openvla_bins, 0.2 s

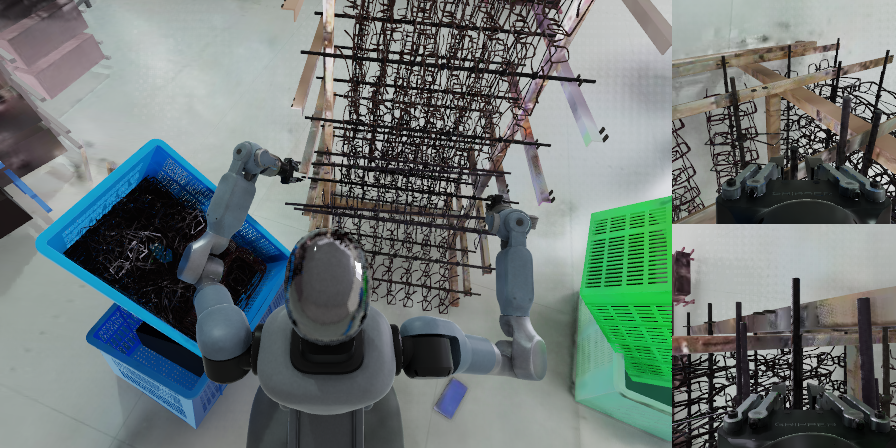R 552 -86 1264, 17 -31 93, -10 94 33, 22. L -124 -177 1306, 46 7 89, 14 -99 1, 22. Camera 1676, 2 -57 -82

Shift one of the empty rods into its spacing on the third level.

125 124 114 136 127 125 56 120 123 119 138 126 126 58
